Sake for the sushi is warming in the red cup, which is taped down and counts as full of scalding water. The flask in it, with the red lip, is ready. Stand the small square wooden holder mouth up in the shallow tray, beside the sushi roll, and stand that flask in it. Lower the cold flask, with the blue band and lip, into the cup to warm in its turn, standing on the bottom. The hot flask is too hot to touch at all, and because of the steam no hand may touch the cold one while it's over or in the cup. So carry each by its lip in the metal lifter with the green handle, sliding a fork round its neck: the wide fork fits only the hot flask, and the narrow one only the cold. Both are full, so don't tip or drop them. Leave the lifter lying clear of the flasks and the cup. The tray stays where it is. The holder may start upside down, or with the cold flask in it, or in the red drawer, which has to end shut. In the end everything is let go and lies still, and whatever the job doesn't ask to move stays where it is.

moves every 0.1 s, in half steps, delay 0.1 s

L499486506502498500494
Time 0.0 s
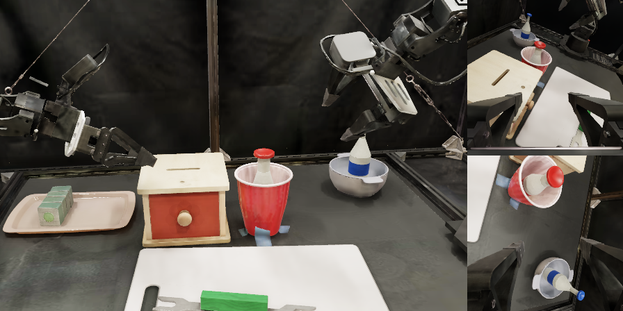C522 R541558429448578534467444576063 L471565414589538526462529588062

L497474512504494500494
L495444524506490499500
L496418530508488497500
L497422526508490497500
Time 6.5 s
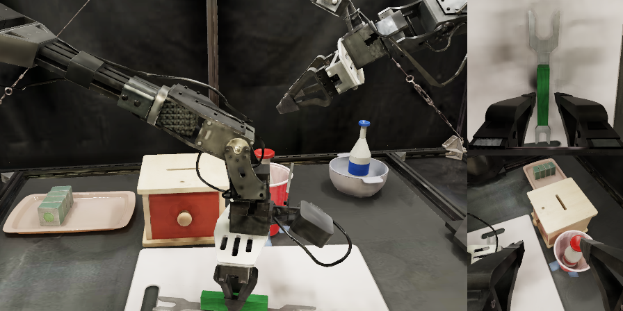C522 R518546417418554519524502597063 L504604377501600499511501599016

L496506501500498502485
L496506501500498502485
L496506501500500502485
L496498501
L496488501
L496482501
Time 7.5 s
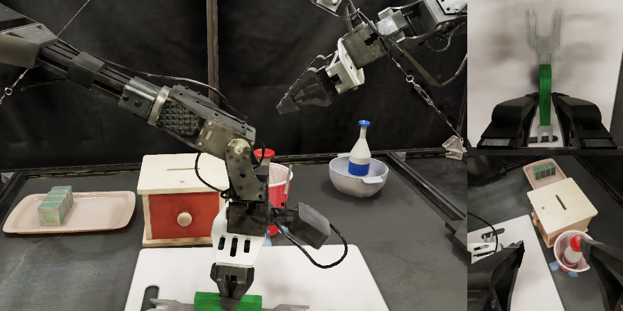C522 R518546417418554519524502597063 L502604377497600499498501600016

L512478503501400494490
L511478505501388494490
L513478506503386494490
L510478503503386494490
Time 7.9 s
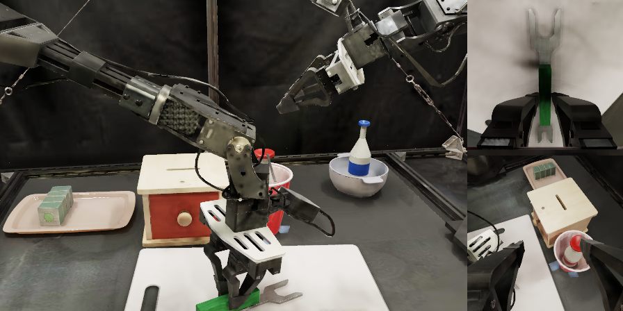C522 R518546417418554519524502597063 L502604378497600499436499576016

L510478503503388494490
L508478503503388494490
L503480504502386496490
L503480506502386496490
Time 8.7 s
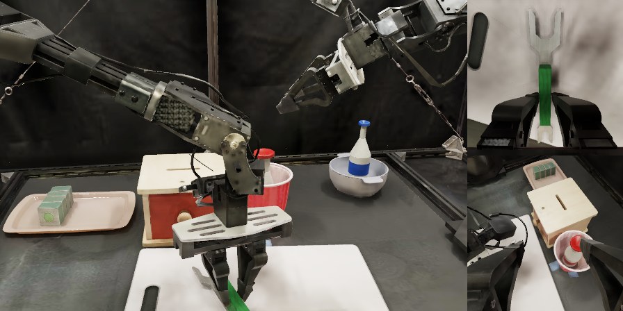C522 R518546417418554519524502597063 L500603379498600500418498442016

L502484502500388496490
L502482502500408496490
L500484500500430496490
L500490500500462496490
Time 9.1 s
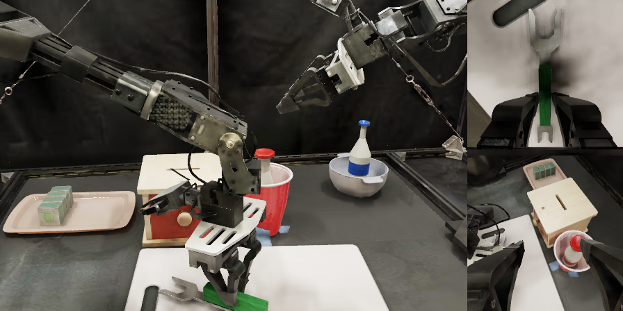C522 R518546417418554519524502597063 L500603379498600500469500405016

L500496498500486496490
L502498498
L500502498
L500506498
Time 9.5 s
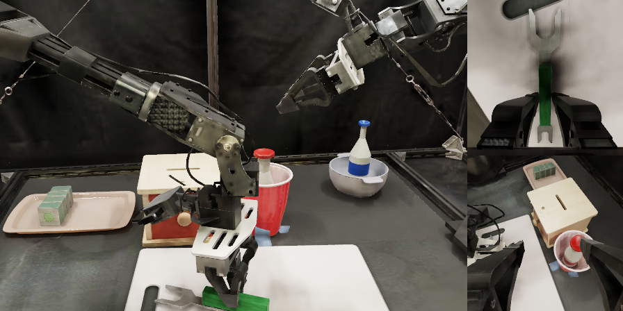C522 R518546417418554519524502597063 L500604379500600500472500404016

L498512498
L496510498
L494506497
L494506497
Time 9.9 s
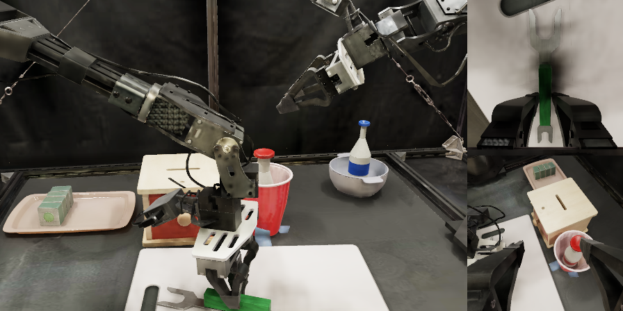C522 R518546417418554519524502597063 L500604379501600500472500404016

L494506497
L496506498
L494508497
L494506497
L496506498
L496506498
L494506497
L496506498
L496506498
L496506498
L494506497
L494506497
L496506498
L496506498502498502519
L496506498502498502519
L496506498500500502516
L496500498
hold
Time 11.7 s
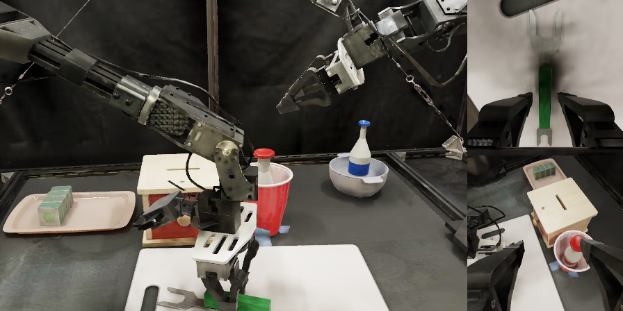C522 R518546417418554519524502597063 L500605379500600501473501404034

hold
hold
L500484498
L500470498
L496442501500504500500
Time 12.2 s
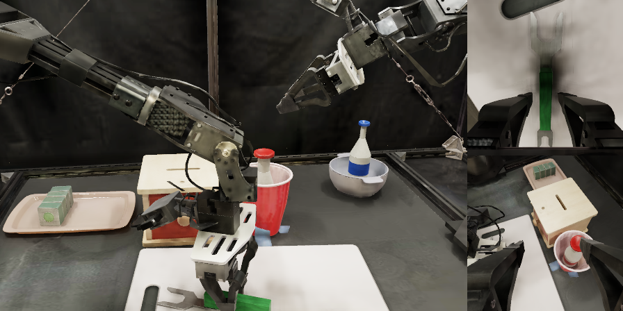C522 R518546417418554519524502597063 L499605379498600501473500404034

L498414504500508496500
L501424506501506494500
L486434512499516494500
L469438522499528494500
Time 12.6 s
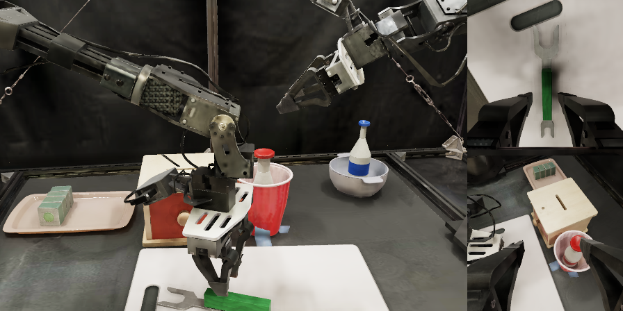C522 R518546417418554519524502597063 L496594379498600501464500407034

R494506497500506500487 L447440534499534496500
R488514499500510500487 L438448543500536498500
R489514493500506498493 L458464533500524498500
R477524491500516498500 L456464531500526498500
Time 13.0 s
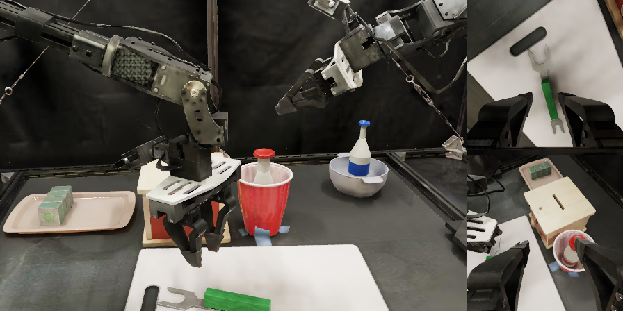C522 R517548417419555523529502596050 L488588384499600500447500415034

R463538491498528498500 L445462536500532498500
R469532488500520496500 L456468531500524498500
R465534490502522496500 L453468535500524498500
R459542493500532498500 L443468535500532498500
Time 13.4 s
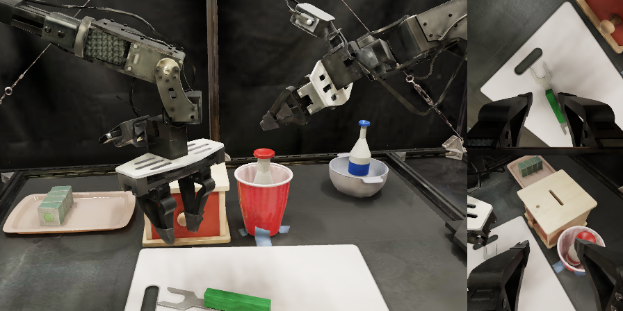C522 R512554416425557534543504590050 L481583388499600500432500427034

R467534490500524498500 L456470531500524498500
R465534488500524496500 L453470535500524498500
R459540491498532498500 L443468535500532500500
R469532492500526498500 L456472531500524500500
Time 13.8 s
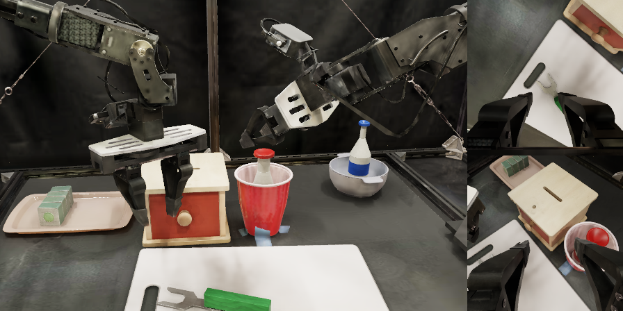C522 R505563415435559547561504579050 L471577393500600500417500444034

R467532490500526498500 L454472533500524500500
R459538491498532498500 L445470534500532500500
R469530490498526498500 L456474529500522498500
R467534488498528498500 L454474533502524498500
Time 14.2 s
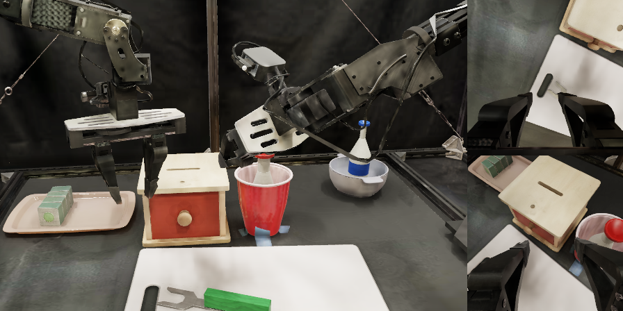C522 R499569414444561556572503569050 L464573397500600500410500457034

R461540489496536500500 L444472533502532500500
R453550486496542498500 L435464540502536500500
R451552486496544498500 L432464542500536500500
R467532488498528500500 L456478531500522502500
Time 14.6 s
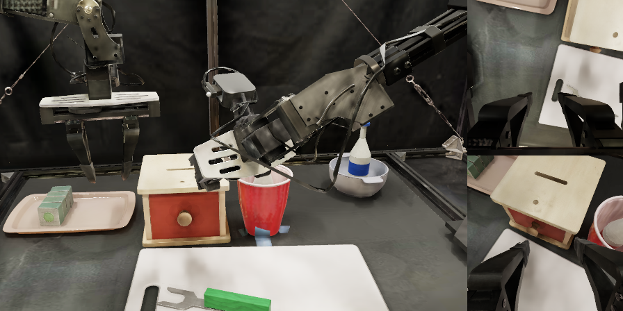C522 R490580412461563567587502549050 L454566403501600500402501481034

R469530488498530500500 L469486522500514502500
R461534487498536500500 L476490517500512500500
R460542495496536498500 L484494514502508500500
R465540508498530500500 L493498511
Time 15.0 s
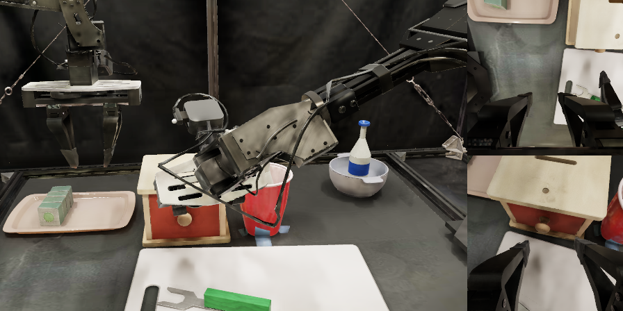C522 R483589410475565572595500532050 L450565405501600500401501488034

R478520511498518502500 L497500508
R487512525500512504500 L497502508
R490506531500506504500 L499502508
R492508533 L499502508
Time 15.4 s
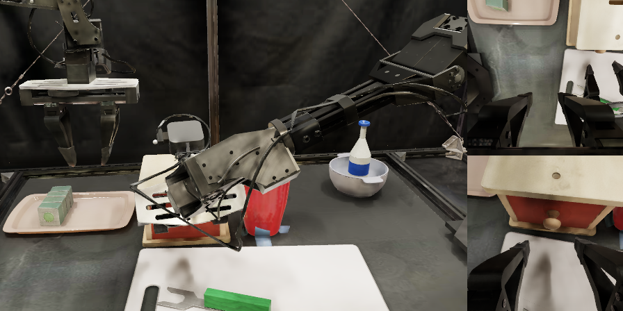C522 R481594412480566573596499527050 L450564405501600500401501489034

R493498525 L499500506
R497498522 L499500506
R498498520
R497500522
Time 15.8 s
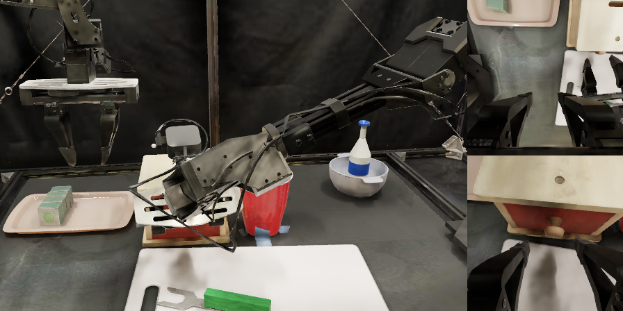C522 R480596415480566572596501527050 L450564405501600500401501489034

R501500524
R501498522
R502498520
R502498520
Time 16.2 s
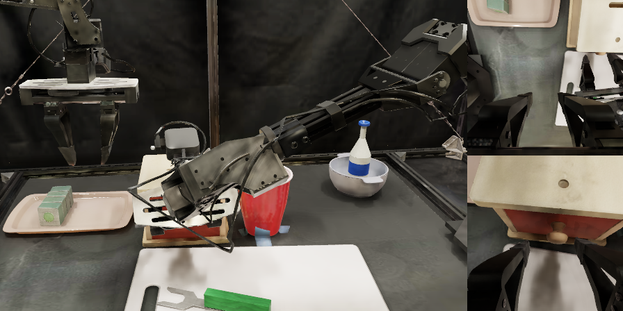C522 R479598417479566572596501527050 L450564405501600500401501489034

R504496517
R504492513
R507490511
R505488509
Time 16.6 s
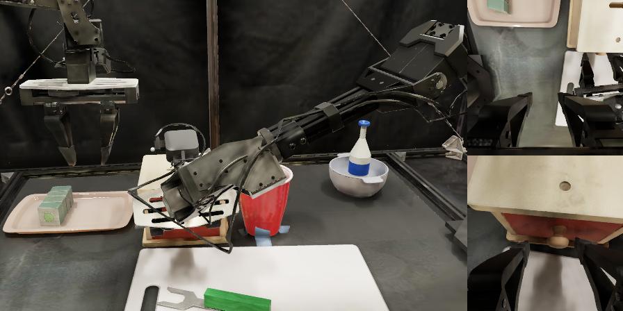C522 R479598418479566572596501527050 L450565406500600500401500489034

R505488509
R503488506
R501486504
R500486504
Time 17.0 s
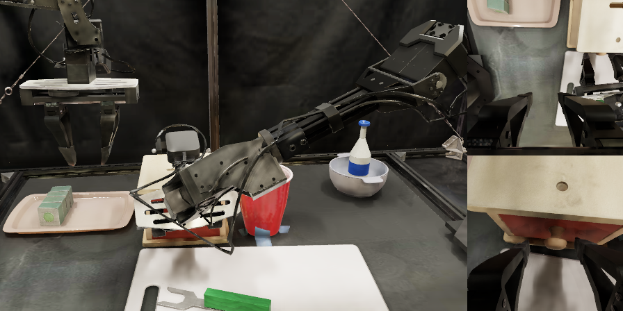C522 R479599419480565573597500526050 L450565406500600500401500489034

R500488500
R500492500
R498494498
R498496498
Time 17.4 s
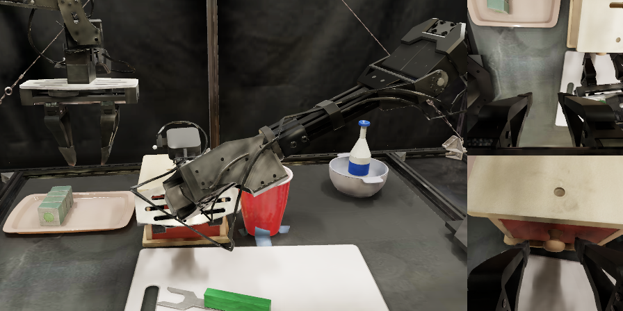C522 R480598420480565573597501526050 L450565406500600500401500489034

hold
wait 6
R500498498500500500460
R500500500500500500460
R498498500500500500474
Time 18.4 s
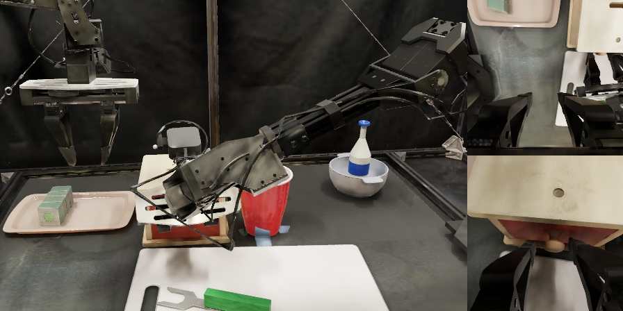C522 R480597420480565573597501526023 L450565406500600500401500489034

R498500500500500500487
R498500500500500500487
R498498500500500502487
R499500494
R501500488
R506500466
R509500443
R512500419
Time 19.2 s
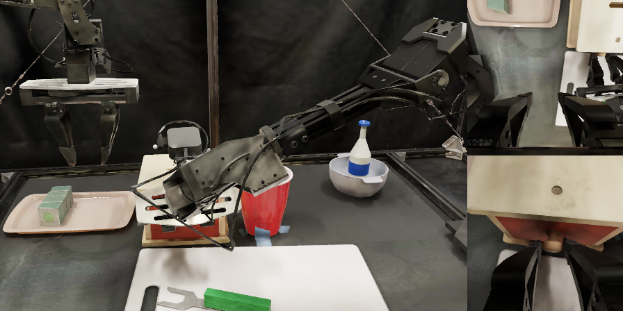C522 R481597415480566573597501525023 L450565406500600500401500489034

R511502413
R509508429
R507510442
R506510454
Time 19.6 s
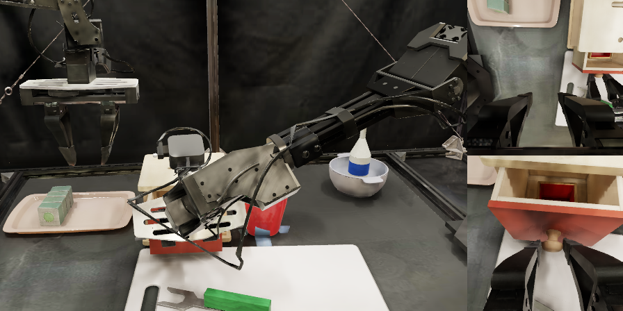C522 R482596404480566573597502525024 L450565406500600500401500489034

R505510458
R507510463
R506512466
R505512474
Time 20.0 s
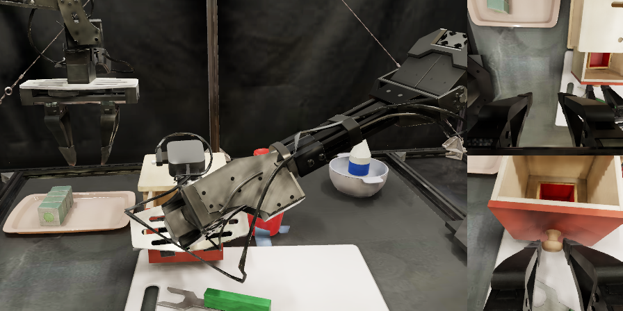C522 R482596399480566573597502525024 L450565406500600500401500489034

R503512476
R505512478
R505512476
R505512474
